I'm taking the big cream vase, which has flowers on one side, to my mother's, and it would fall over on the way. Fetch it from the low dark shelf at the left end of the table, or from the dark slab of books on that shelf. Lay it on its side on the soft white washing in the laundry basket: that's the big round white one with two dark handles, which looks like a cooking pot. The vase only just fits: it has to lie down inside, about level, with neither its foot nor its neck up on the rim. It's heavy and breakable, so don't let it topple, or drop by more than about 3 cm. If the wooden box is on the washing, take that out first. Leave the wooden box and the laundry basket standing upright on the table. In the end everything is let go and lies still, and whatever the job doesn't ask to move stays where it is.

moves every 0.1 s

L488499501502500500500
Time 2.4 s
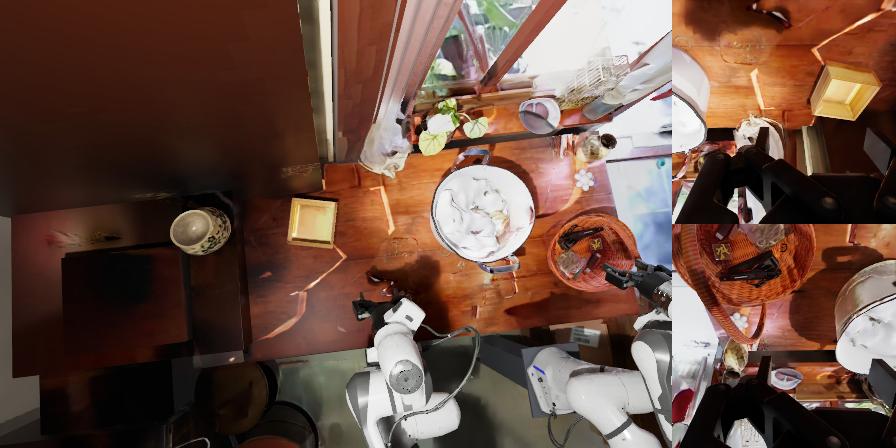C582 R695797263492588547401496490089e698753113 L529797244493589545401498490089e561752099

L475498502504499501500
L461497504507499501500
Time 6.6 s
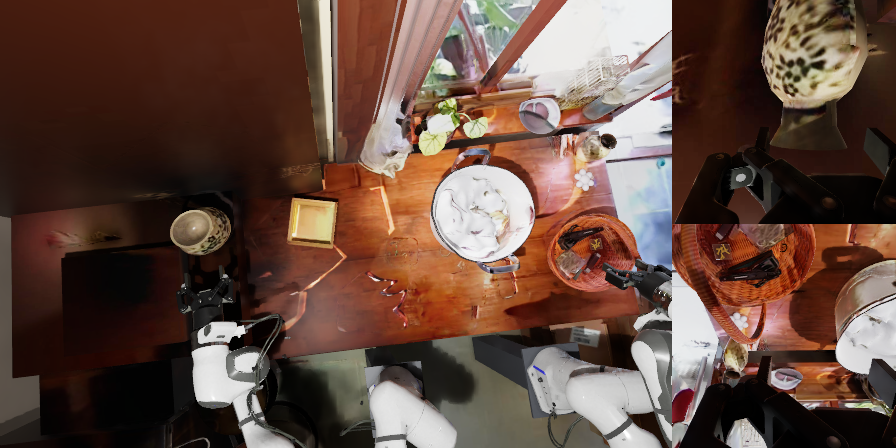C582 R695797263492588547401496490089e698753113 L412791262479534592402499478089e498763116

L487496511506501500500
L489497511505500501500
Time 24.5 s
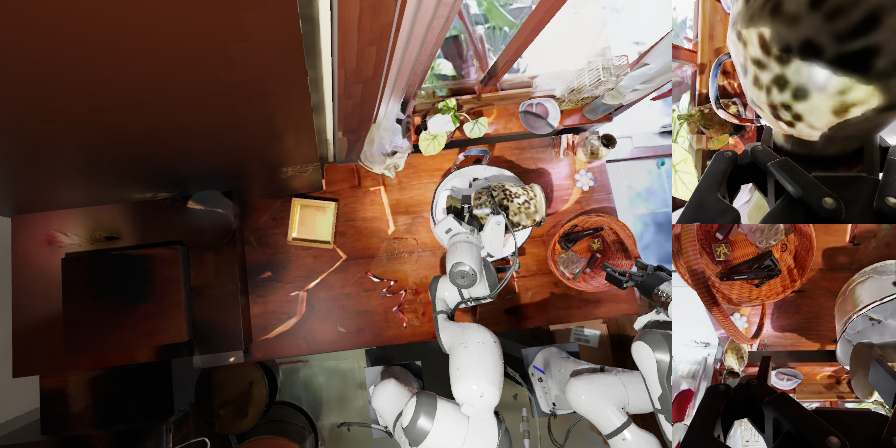C582 R695797263492588547401496490089e698753113 L602827308528575560512560421081e560727176

L500476503502498495490
L500482499501499496490
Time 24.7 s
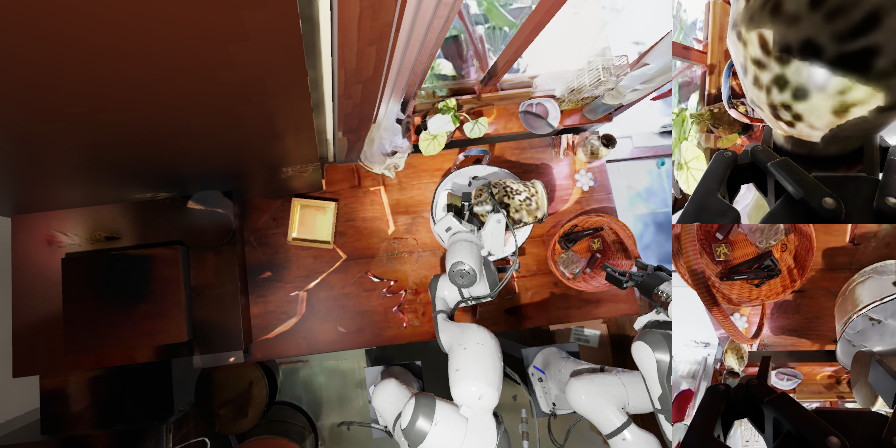C582 R695797263492588547401496490089e698753113 L602824309529573562513561422081e559727175

L501489496500499496490
L501497495
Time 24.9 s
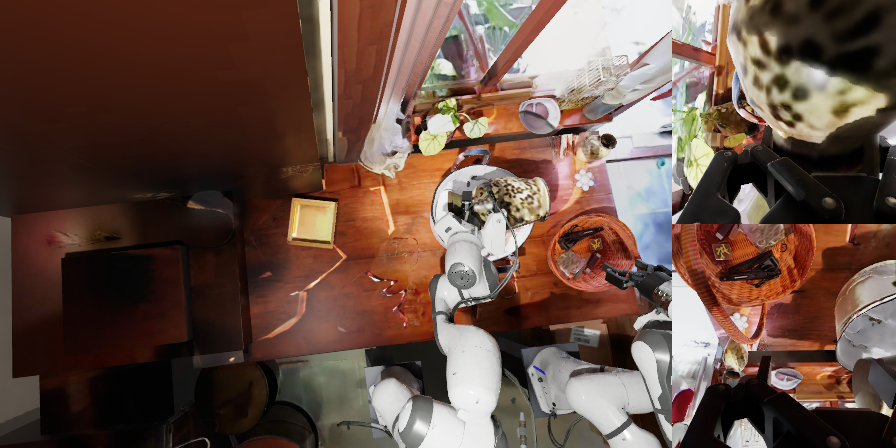C582 R695797263492588547401496490089e698753113 L602821309530572563515562423081e558726174

L502503494
L501506495
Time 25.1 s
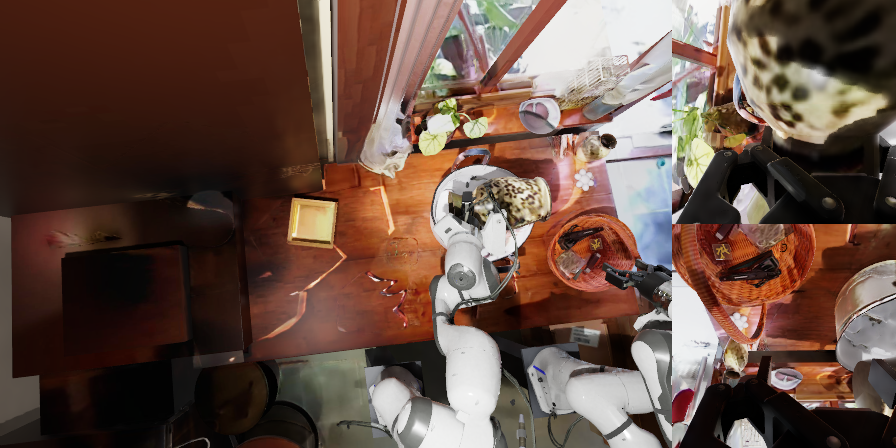C582 R695797263492588547401496490089e698753113 L602821309530572563516561423081e558726174

L501506496
L500503498
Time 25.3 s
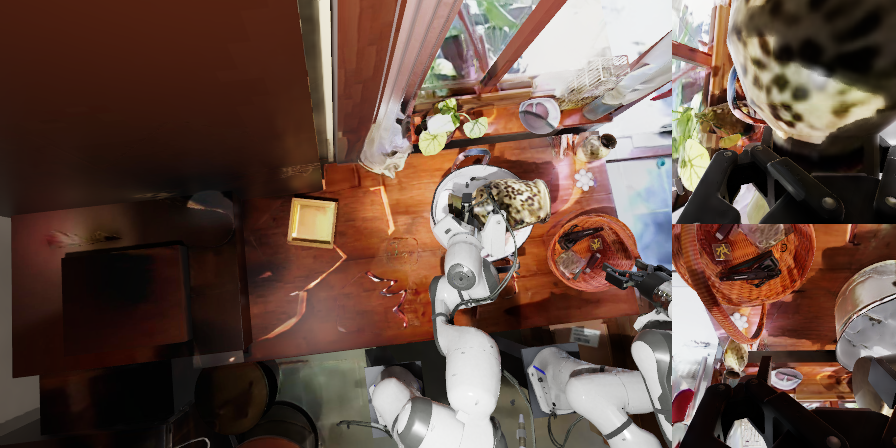C582 R695797263492588547401496490089e698753113 L602822308530572562516560422081e558726174

hold
hold
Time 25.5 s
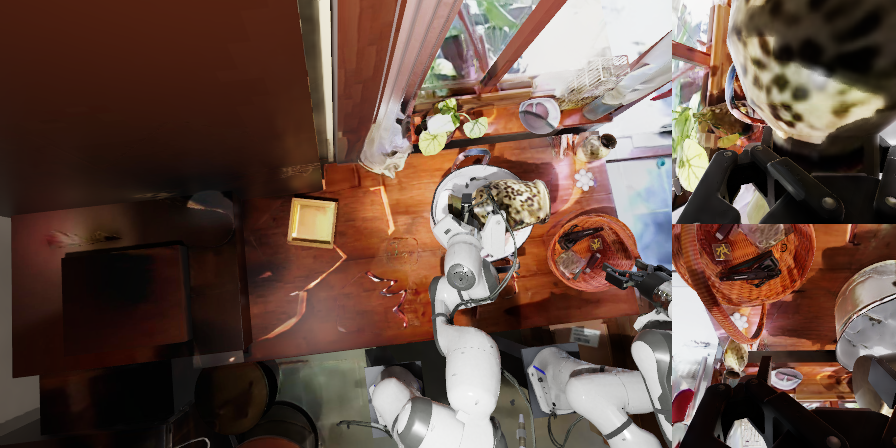C582 R695797263492588547401496490089e698753113 L602822308530573562516560422081e558726174

L500499501
L500499501
L500499501
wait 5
L500505501499501501490
L500511501498501500490
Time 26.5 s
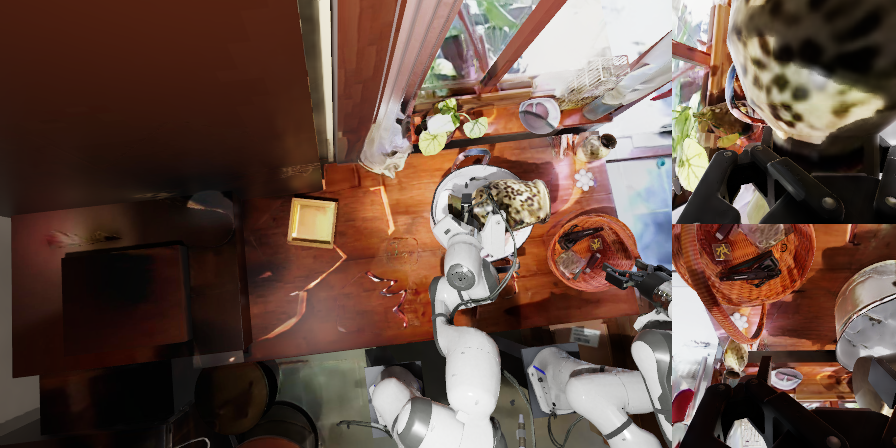C582 R695797263492588547401496490089e698753113 L602822307531573562516560421081e558726174

L499521501495501500490
L498530502494501500490
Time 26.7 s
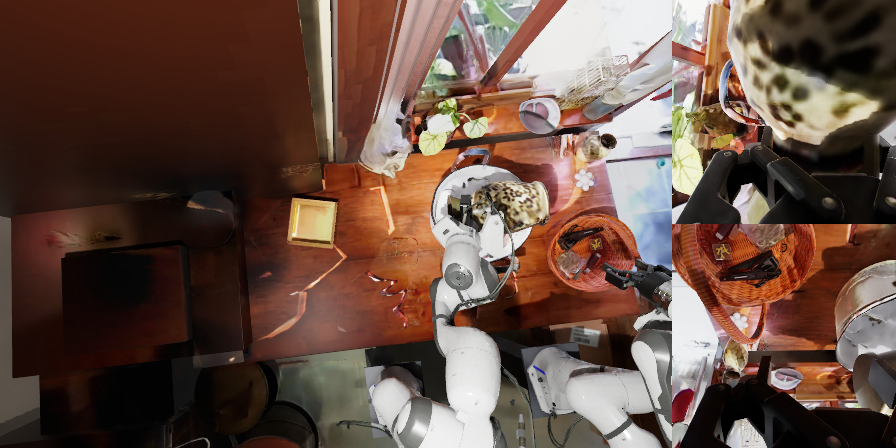C582 R695797263492588547401496490089e698753113 L602825306532574560516558420081e558726174

L498540503492500500490
L497548505490500500490
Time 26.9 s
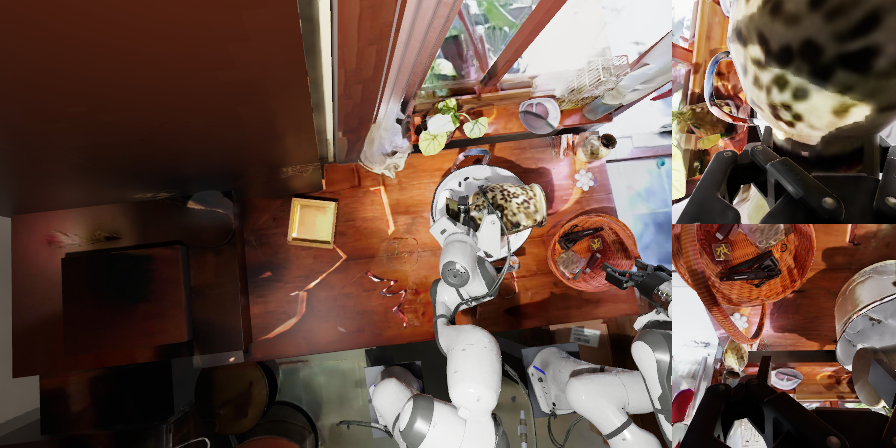C582 R695797263492588547401496490089e698753113 L602828305533575557517555418081e559727175

L498551506487500500490
L497552507485501500490
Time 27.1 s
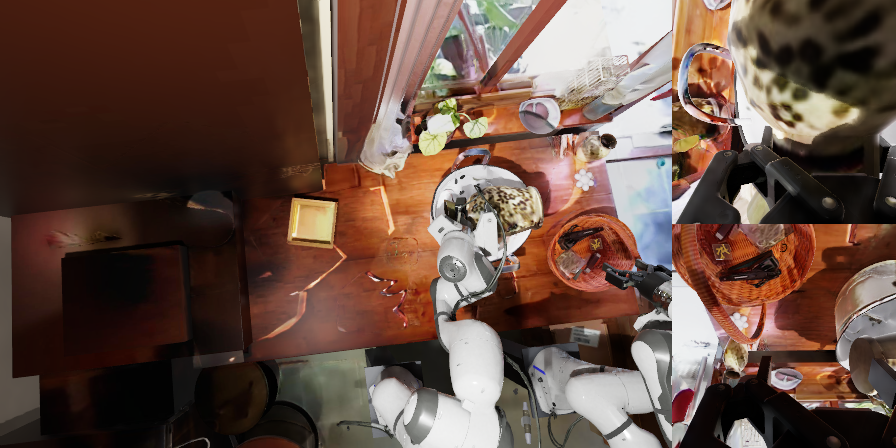C582 R695797263492588547401496490089e698753113 L602836305534579551517549414081e562728179

L496548507483500500490
L495544507482499500490
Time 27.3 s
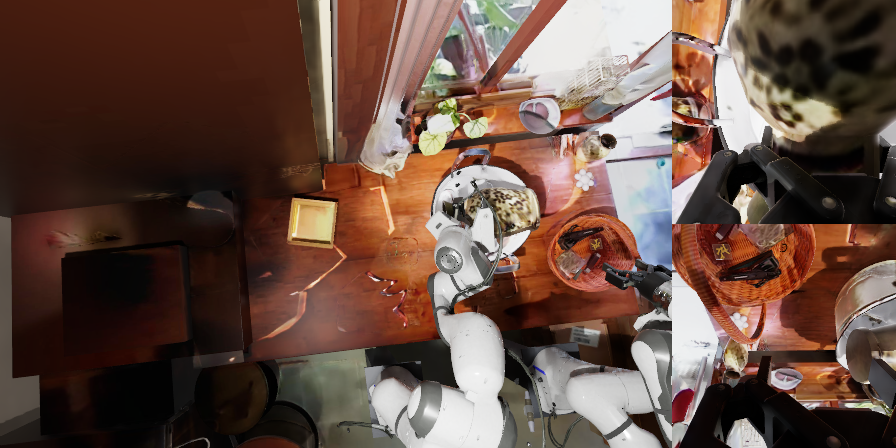C582 R695797263492588547401496490089e698753113 L603842304536582544516541410081e564729183

L495541505480499500490
L495538504481499500490
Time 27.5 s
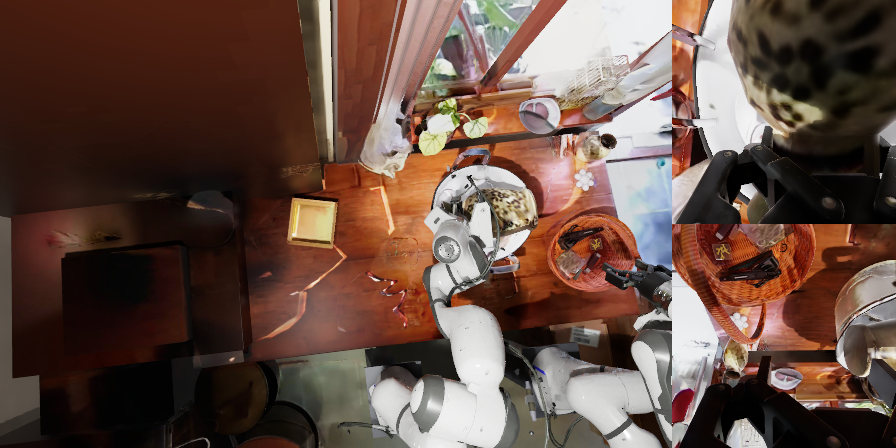C582 R695797263492588547401496490089e698753113 L603847305537585537517533407081e566730186

L494531503485499501490
L495530502488500502490
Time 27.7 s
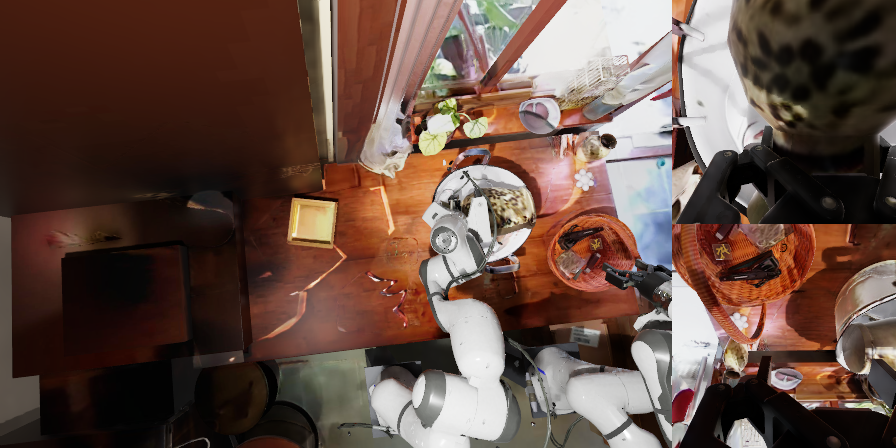C582 R695797263492588547401496490089e698753113 L603850305537587531517527405081e567732188

L496528500489500502490
L496527499490500502490
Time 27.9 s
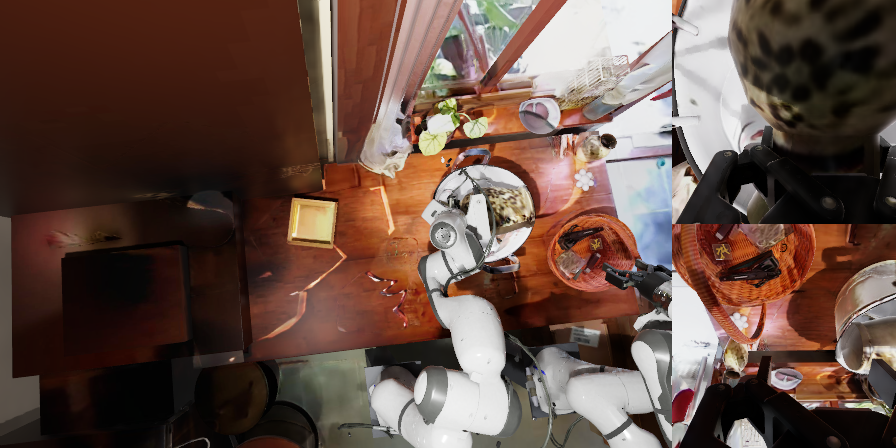C582 R695797263492588547401496490089e698753113 L603852306538588528517523404081e568733190

L496526498491500502490
L496524497492500502490
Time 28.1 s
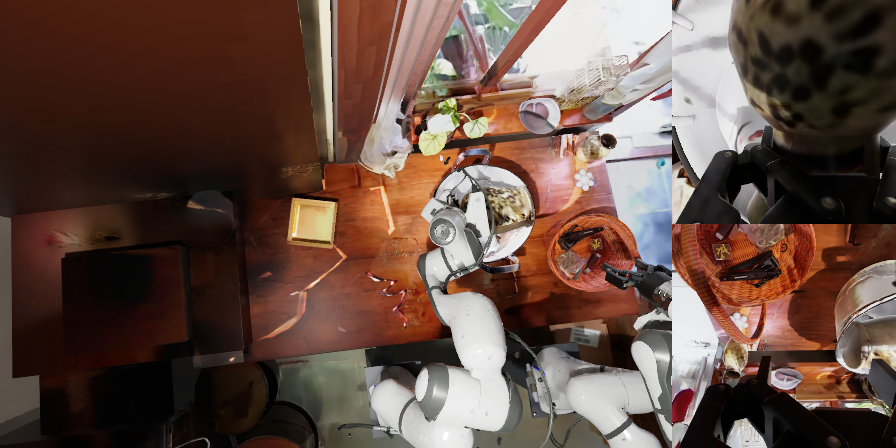C582 R695797263492588547401496490089e698753113 L603853306538589527518521404081e569733191

L496524496493501502490
L496524496493501502490
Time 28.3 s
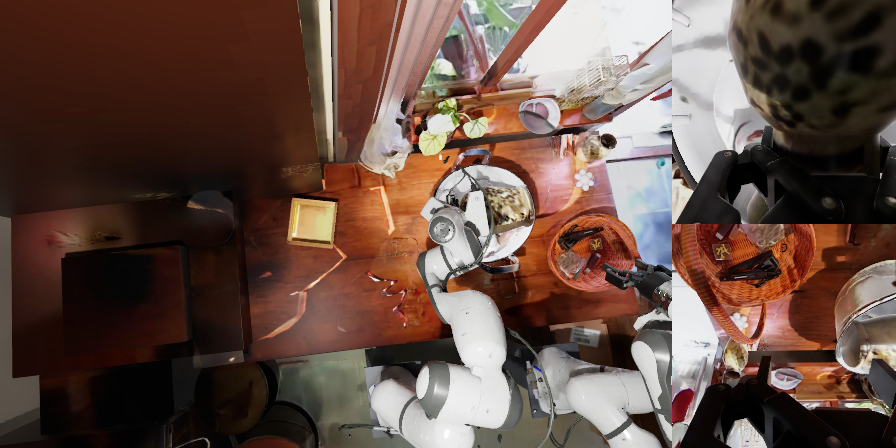C582 R695797263492588547401496490089e698753113 L603854306538589525518520404081e570734193

L496525495493501502490
L496524495494501502490
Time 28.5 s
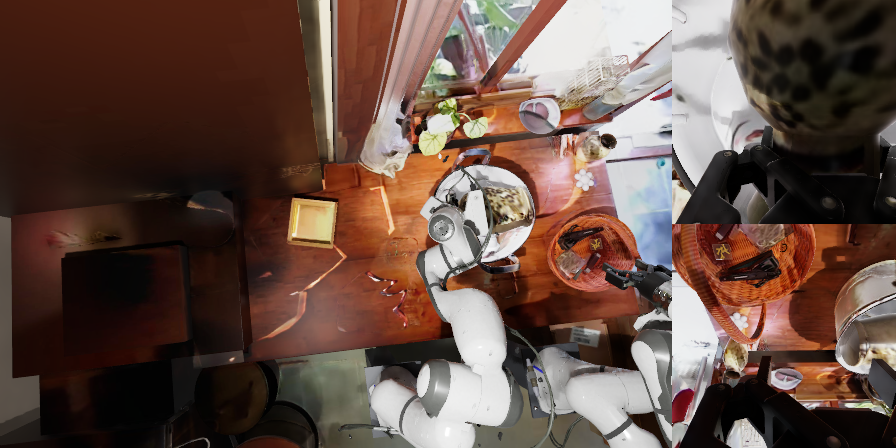C582 R695797263492588547401496490089e698753113 L603856306538589524518518403081e570735193

L497522494495501502490
L497519494495501502490
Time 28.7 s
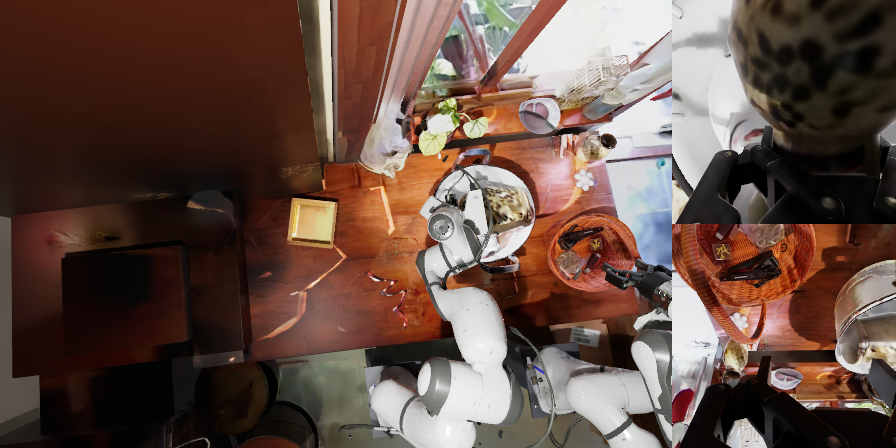C582 R695797263492588547401496490089e698753113 L603857306538590523517518403081e571735194

L497517494495501502490
L498516494496501502490
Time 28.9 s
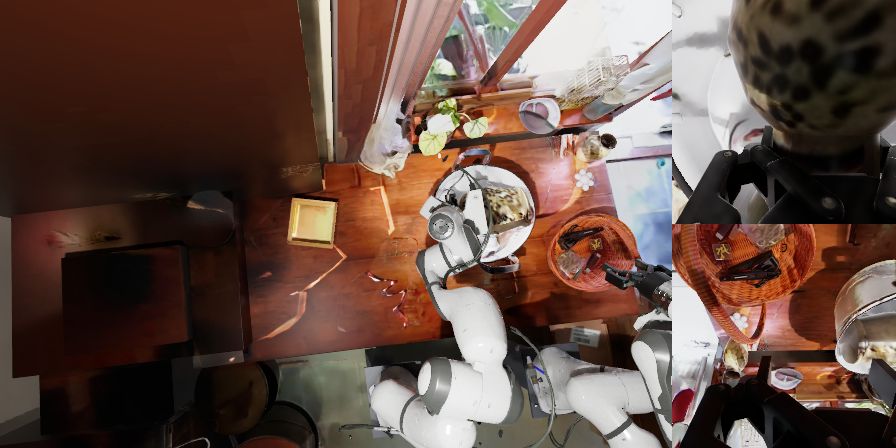C582 R695797263492588547401496490089e698753113 L603857306538590523517518403081e571735194

L498516494496500502490
L498515494496501502490
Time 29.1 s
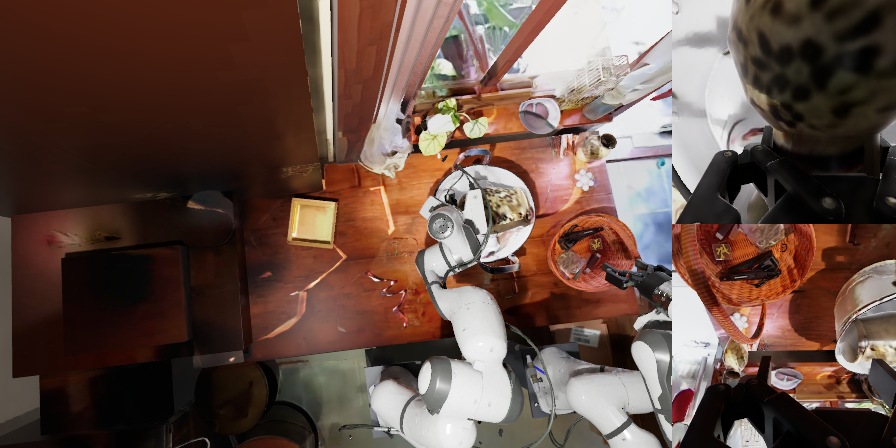C582 R695797263492588547401496490089e698753113 L603858306538590522518517403081e571735195

L498513494497501502490
L498512494497501502490
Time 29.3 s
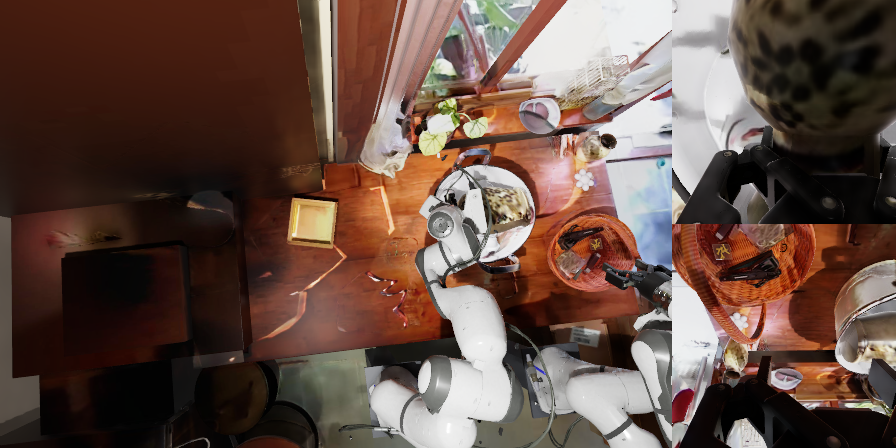C582 R695797263492588547401496490089e698753113 L603858306538590522518516403081e571736195

L498512494498501502490
L498511494
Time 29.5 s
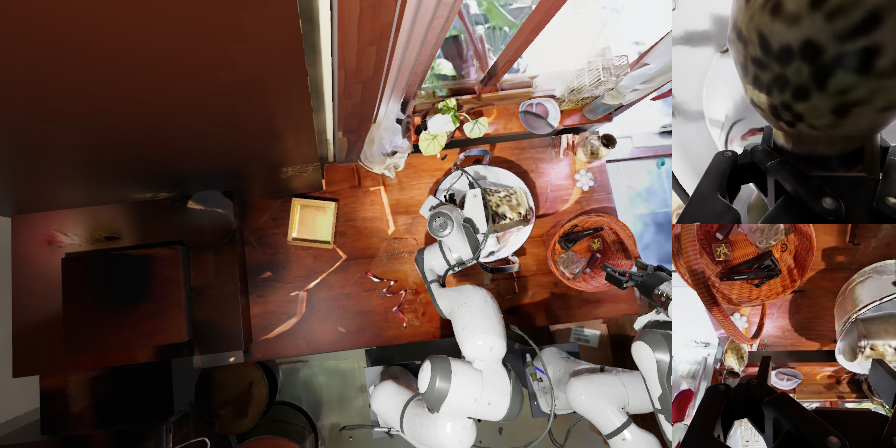C582 R695797263492588547401496490089e698753113 L603858306538590521518515403081e571736195

L498510495
L498510495
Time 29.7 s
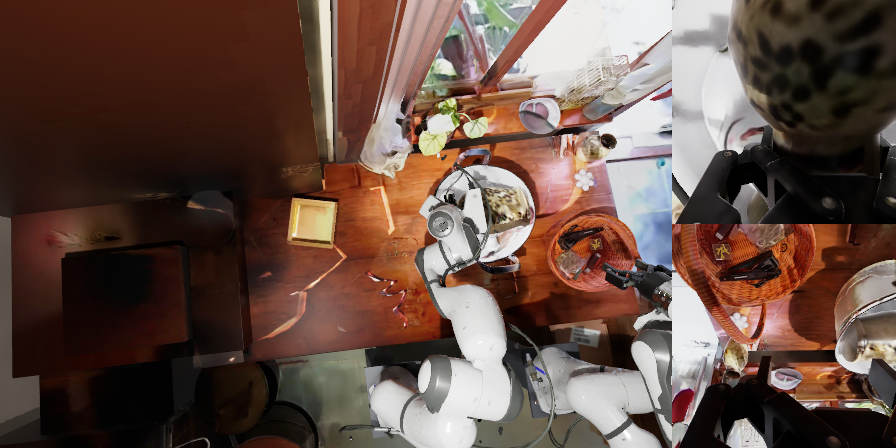C582 R695797263492588547401496490089e698753113 L603858306537590521518515403081e571736195

L498509495
L498509495
L498509495
L498509495
L498509495
L498509495
L498508495
L498508495
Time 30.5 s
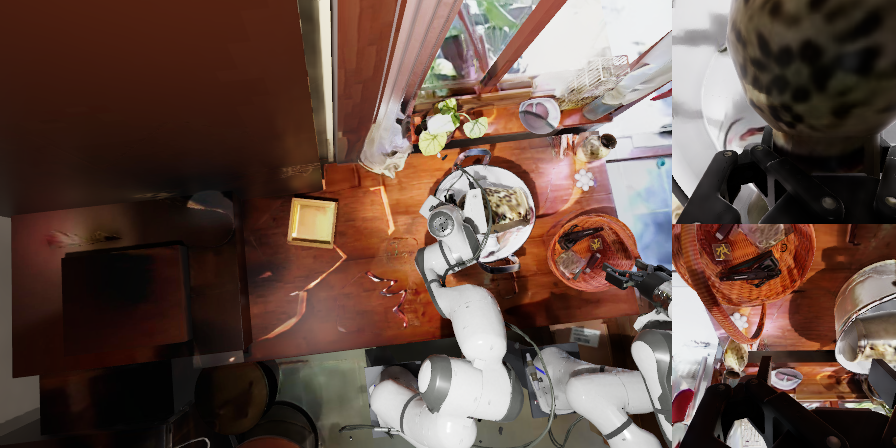C582 R695797263492588547401496490089e698753113 L603858306537590521517515403081e571736195

L498508495
L498508495
L499505498499501501514
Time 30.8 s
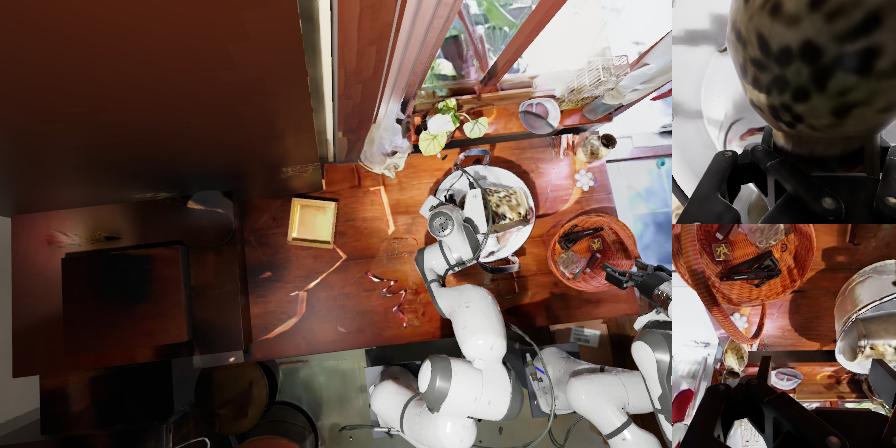C582 R695797263492588547401496490089e698753113 L603858306537590521517515403081e571736195

L499501501499501501508
L499501501499501501508
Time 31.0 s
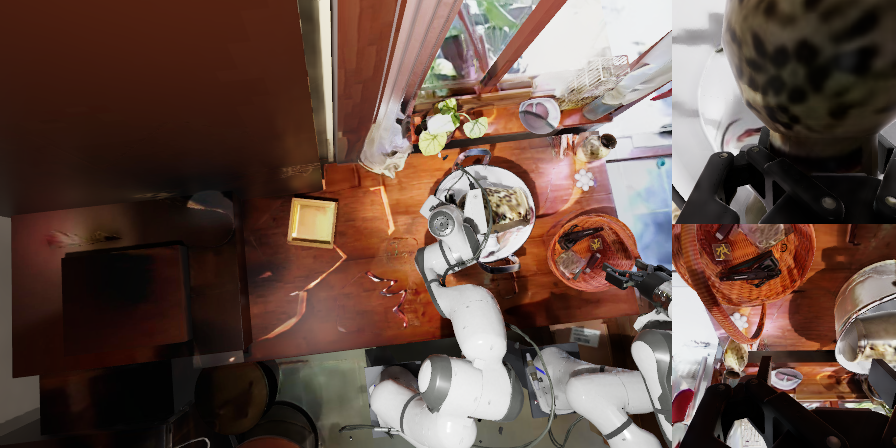C582 R695797263492588547401496490089e698753113 L603859305537591520516515402087e571736196

L499500503
L498498504
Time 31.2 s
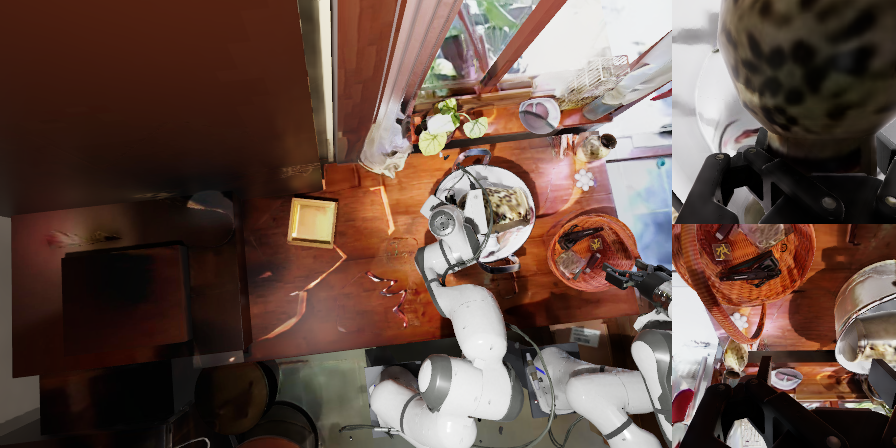C582 R695797263492588547401496490089e698753113 L603859305537591519515514402089e571736196

L499498504
L496493503
